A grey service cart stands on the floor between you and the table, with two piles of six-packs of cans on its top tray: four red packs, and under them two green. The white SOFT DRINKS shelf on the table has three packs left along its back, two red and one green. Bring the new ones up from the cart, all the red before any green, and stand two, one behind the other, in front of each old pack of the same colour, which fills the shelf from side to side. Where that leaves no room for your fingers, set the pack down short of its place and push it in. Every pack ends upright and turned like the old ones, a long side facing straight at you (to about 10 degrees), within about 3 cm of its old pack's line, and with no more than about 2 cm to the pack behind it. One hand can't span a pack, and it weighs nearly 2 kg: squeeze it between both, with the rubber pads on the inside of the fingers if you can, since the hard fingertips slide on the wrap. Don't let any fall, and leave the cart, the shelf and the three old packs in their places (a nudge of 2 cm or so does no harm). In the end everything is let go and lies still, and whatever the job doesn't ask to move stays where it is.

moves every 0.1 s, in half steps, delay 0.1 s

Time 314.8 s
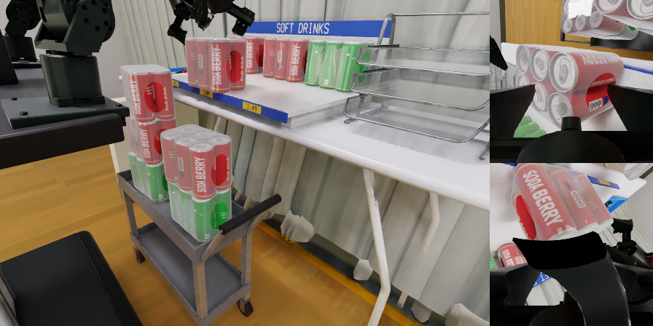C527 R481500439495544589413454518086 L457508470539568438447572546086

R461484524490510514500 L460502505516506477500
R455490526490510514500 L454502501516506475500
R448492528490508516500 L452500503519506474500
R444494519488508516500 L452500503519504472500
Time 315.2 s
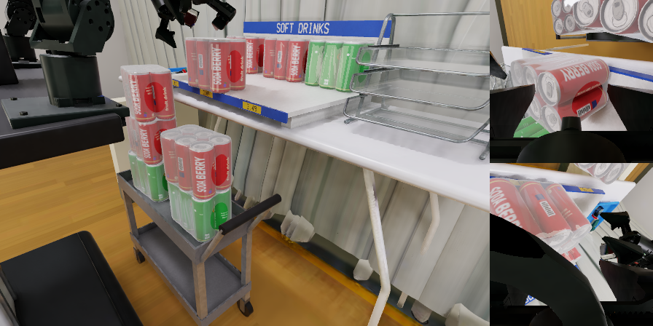C527 R470498443491551586419446523086 L446510470545569443457573553086

R439496512486510515500 L449502498519504472500
R453498505487512513500 L459500500516504475500
R467510498485518511500 L453502499517506473500
R477524492480522507500 L442504494520506470500
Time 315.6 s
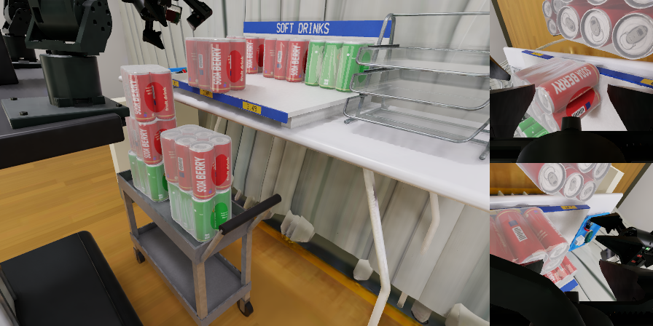C527 R456498445486558580426440530086 L436511469553567449467572561086

R491520494485518504500 L458500496516504475500
R514536493485522501500 L460500494519504474500
R531556491482526498500 L449504490522504470500
R529550493484522496500 L456502493518502476500
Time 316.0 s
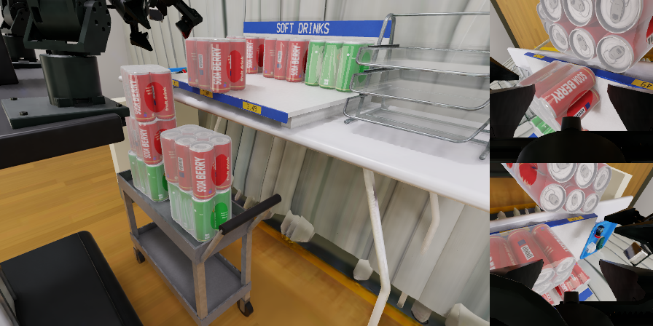C527 R453504442491567574432442544086 L425513468562564455478570568086

R528550496489522493500 L465502493518504476500
R527560498490522491500 L459504490521502474500
R527564498490522491500 L455504489519502474500
R526558502494522490500 L459502490521502474500
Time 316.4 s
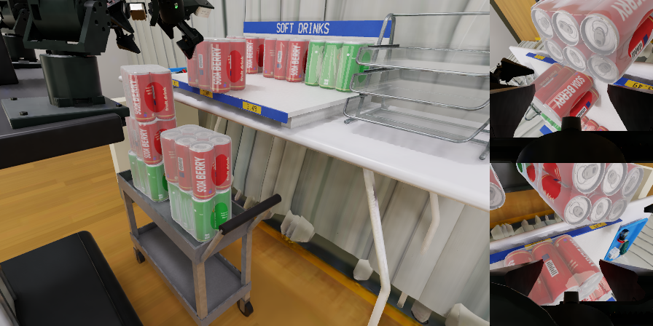C527 R456516439499575566436449558086 L416515466570560461486565575086

R524558504498522489500 L458504486521502474500
R530536513502518492500 L474502489517502481500
R537510525504512493500 L491496496511504488500
R543492535506508493500 L500492498506502491500
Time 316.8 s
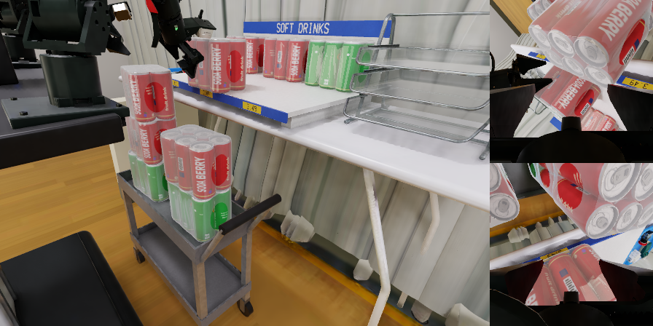C527 R457527438506579561440453565086 L409516464576556466491560580086

R541494533504506493500 L500494498504502493500
R540492528504504493500 L500494498502500492500
R541490524506506491500 L500494498501500494500
R556484532507510487500 L500494498
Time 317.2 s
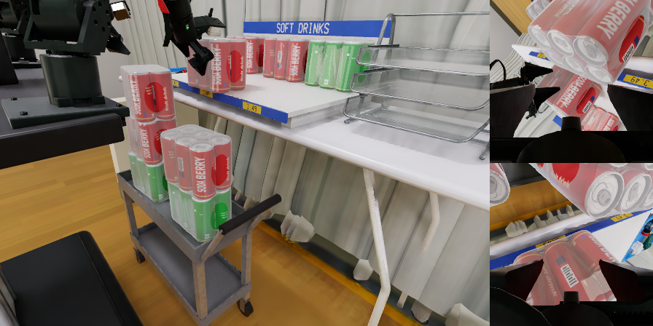C527 R464526444508577563441453566086 L409516464577555467494558581086

R576474543511514482500 L499496498
R577472537513518481500
R591472547513518479500
R605472560513518481500 L498500500502500499500
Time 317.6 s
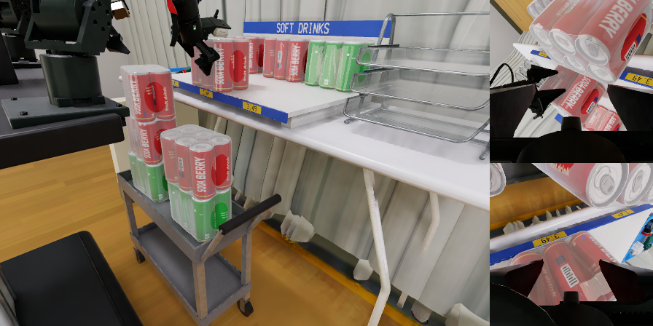C527 R467526447506578562441452565086 L409516464578554467495558582086

R601470558513518479500
R604470556513516479500
R603474560511514480500
R592476553511512482500
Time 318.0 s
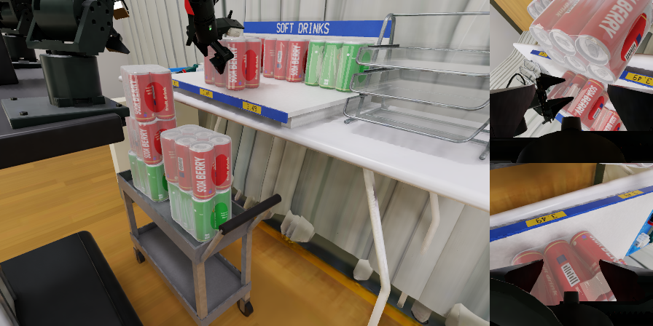C527 R475526454508578563442452566086 L409516463578553467495557582086

R596474554511514480500 L498500500
R599478557509512482500 L498502500500500498500
R591478549511512482500
R593478547511512482500 L498500500
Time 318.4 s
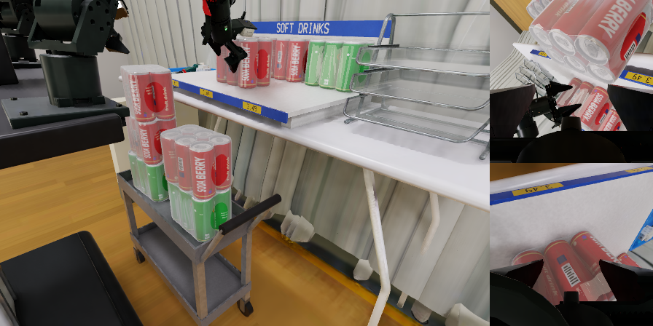C527 R485526463508577563442452566086 L409516463578553468495557582086

R590478546508512483500 L498500500
R588480546509512482500
R576480533511514482500
R570480527509512482500 L499500498500500498500
